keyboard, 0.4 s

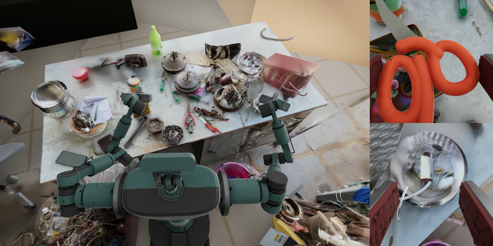R 508 1003 691, 26 77 58, 91 1 -42, 39. L -265 1002 737, 4 76 65, 100 0 -6, 60. Camera 1189, 0 88 48, 100 0 0

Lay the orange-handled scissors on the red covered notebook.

R> x1 L> a42 r39 s34 e8 x41
